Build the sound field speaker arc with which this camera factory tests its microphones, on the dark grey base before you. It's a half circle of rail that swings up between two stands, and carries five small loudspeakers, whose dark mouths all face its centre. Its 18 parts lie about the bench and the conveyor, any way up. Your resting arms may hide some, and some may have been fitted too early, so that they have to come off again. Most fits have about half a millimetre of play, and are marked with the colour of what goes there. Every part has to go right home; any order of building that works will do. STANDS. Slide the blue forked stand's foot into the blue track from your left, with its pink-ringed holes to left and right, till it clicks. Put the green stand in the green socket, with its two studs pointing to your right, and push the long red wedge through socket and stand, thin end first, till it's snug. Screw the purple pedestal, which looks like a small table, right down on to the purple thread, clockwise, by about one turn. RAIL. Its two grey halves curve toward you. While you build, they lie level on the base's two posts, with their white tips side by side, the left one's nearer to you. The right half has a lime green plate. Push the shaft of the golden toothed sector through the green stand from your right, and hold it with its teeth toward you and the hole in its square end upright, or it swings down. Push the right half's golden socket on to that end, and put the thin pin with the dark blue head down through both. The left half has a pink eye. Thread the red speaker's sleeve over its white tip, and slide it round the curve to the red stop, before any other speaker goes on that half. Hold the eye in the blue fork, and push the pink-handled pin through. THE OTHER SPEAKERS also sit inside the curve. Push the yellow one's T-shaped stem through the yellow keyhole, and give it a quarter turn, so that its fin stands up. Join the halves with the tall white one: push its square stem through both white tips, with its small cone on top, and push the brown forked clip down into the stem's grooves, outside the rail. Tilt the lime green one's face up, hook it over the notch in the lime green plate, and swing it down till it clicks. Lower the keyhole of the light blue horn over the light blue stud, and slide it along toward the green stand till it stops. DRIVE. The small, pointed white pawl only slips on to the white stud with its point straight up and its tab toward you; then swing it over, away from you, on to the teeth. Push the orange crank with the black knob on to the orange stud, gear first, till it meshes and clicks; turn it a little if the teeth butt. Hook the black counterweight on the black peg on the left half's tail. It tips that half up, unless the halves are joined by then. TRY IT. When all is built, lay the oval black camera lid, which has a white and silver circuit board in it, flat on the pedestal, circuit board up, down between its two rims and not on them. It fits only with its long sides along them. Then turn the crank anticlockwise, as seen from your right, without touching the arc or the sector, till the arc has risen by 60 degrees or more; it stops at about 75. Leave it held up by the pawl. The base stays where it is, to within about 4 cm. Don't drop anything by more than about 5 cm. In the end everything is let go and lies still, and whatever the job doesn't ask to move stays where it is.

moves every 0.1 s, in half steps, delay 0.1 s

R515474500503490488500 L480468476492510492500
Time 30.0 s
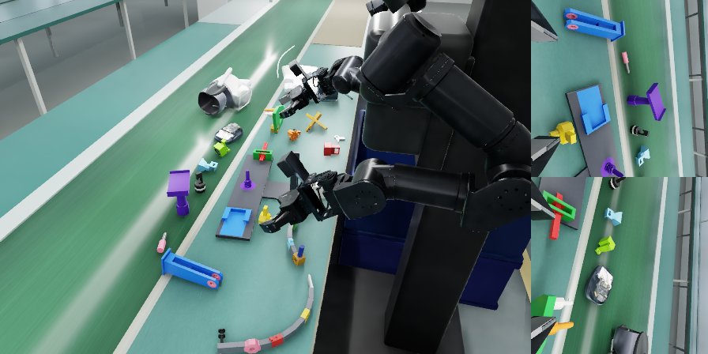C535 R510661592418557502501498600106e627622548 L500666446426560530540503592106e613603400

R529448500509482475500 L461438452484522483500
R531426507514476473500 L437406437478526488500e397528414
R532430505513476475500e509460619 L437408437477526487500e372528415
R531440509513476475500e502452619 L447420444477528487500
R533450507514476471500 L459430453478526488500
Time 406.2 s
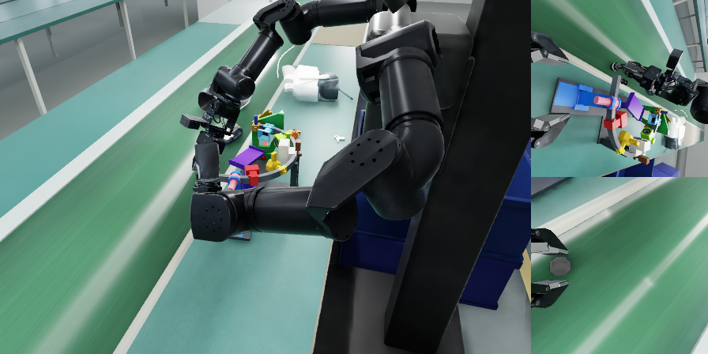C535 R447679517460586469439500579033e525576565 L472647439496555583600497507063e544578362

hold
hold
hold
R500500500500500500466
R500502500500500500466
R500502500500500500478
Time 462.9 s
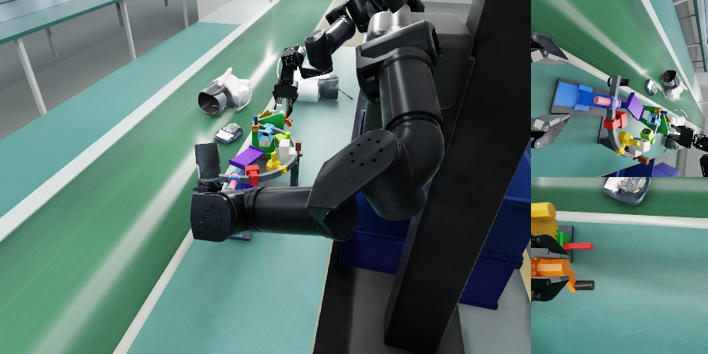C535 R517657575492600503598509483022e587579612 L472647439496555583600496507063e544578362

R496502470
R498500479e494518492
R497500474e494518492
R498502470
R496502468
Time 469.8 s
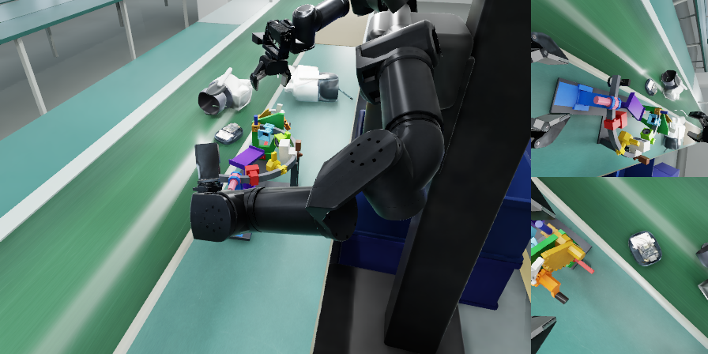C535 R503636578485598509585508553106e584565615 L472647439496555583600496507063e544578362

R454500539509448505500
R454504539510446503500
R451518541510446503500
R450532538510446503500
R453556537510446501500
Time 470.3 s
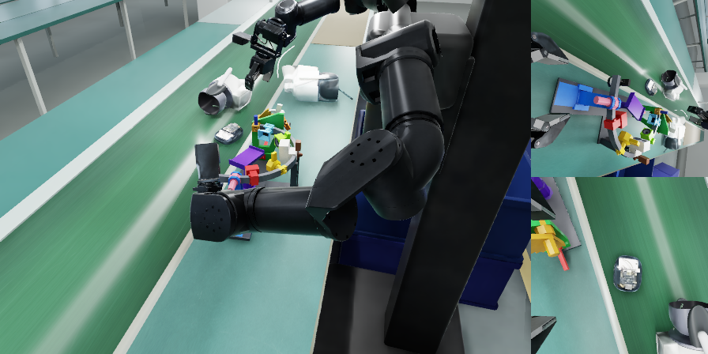C535 R492639587477597507548505588106e577564614 L472647439496555583600496507063e544578362

R453570535510444501500
R460576531510448501500
R463572529510452501500e453530477
R466570524508456500500e459530476
R470568519504458499500
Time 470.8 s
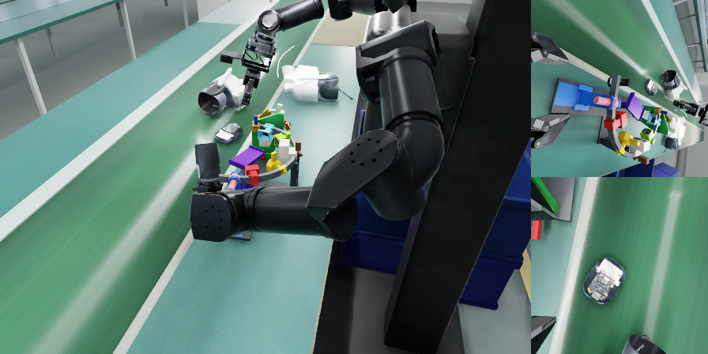C535 R481655596472596504501496600106e564568609 L472647439496555583600496507063e544578362

R470570519506456500500
R468572524508454500500
R466574524508452500500
R465576528510452501500
R473570524510458501500
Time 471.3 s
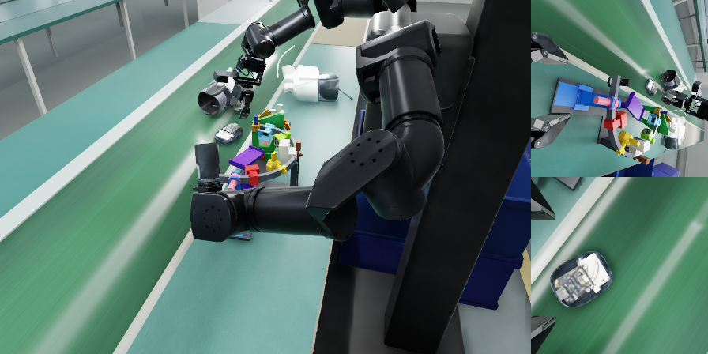C535 R471672602470595498460490591106e555573603 L472647439496555583600496507063e544578362

R480564519509464498500
R486548515505474497500
R489536511504480499500
R496520507502490501500
R503512503
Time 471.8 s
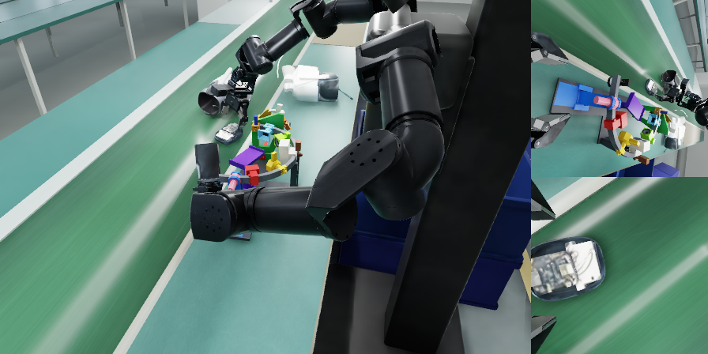C535 R466683606470595495438485577106e548579596 L472647439496555583600496507063e544578362

R502504501
hold
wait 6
R494522500
R487546503501498498500
R490556499
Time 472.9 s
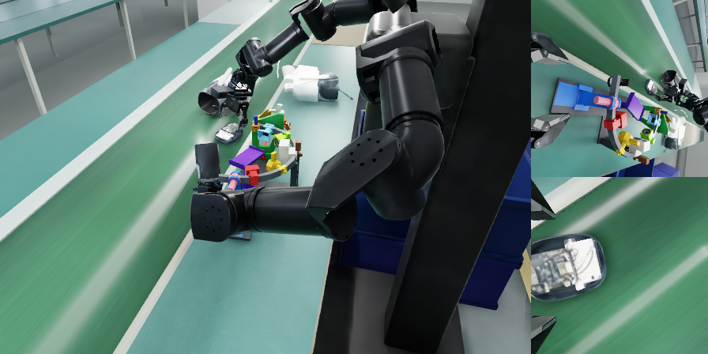C535 R465687607470595494438485577106e547582594 L472647439496555583600496507063e544578362

R490552497
R494538498
R497528497
R496518499
R498514499
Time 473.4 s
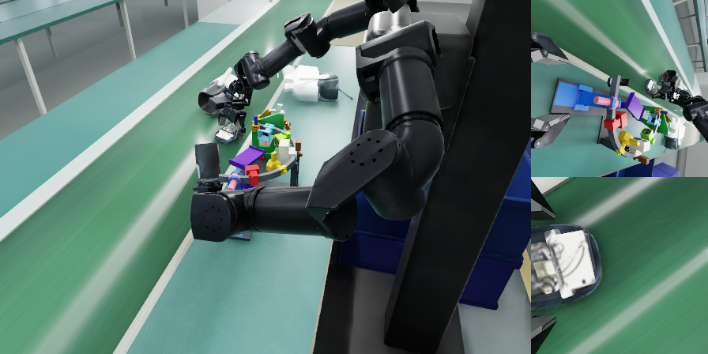C535 R463696607471596494437486576106e541591581 L472647439496555583600496507063e544578362

R499508498
hold
hold
hold
R499498502500500500475
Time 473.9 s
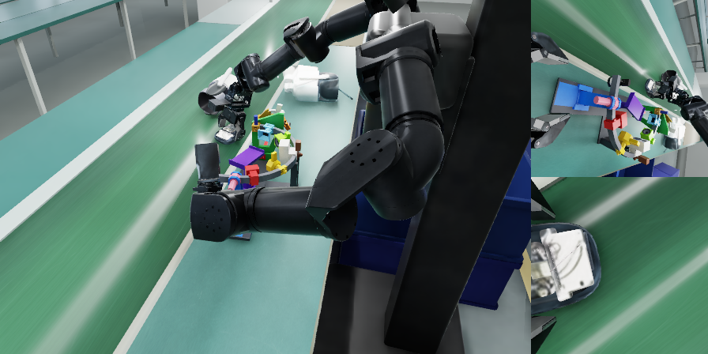C535 R463697607471596495437486576106e540594577 L472647439496555583600496507063e544578362

R499500502500500500475
R499500502500500500481
R501500498500500500489
R501500498500500500489
R501500498500498500489
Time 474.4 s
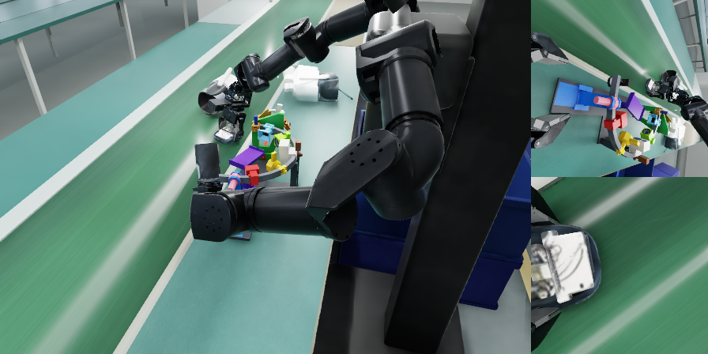C535 R463697607471596495437485576093e540594577 L472647439496555583600496507063e544578362

hold
hold
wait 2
R501488498
R503474497
R501464496
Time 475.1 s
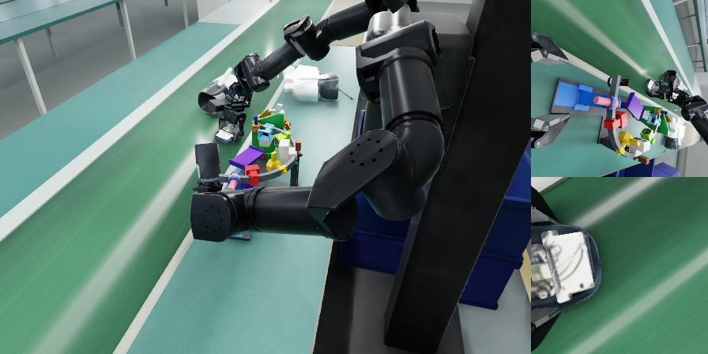C535 R463697606472596495436485576093e541592580 L472647439496555583600496507063e544578362

R498460499
R498474499
R498488501
R499496504
R499498502
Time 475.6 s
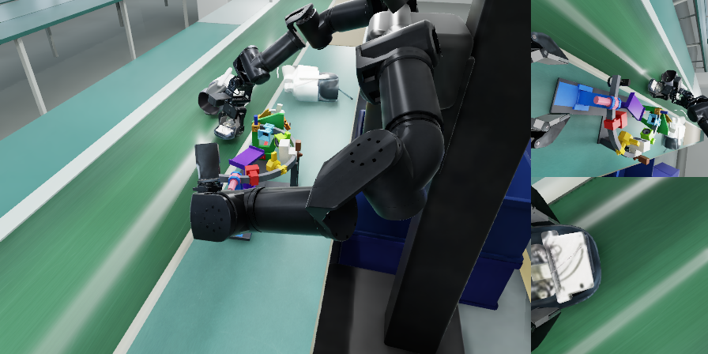C535 R463691605471596495436485576093e544585589 L472647439496555583600496507063e544578362

hold
R503482488498508499490
R506464477498514499490
R503438457498518501490
R502422447497522503490
R505400431495528503490
R509384422495534503490
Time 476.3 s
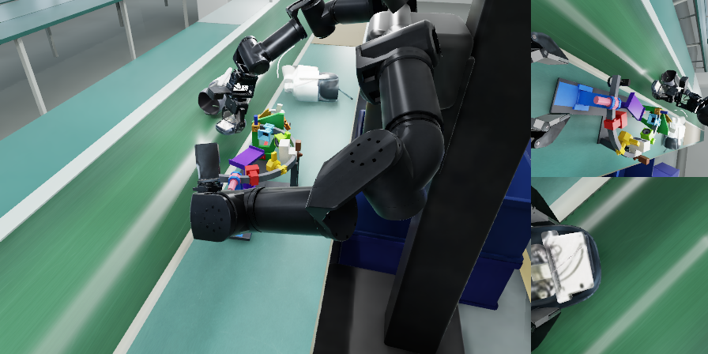C535 R467680597472596499450487586093e547578596 L472647439496555583600496507063e544578362

R506380419495532503490
R505388422495530503490
R507400431495528503490e511506505
R507408436495528503490e510512503
R512418435493528502490
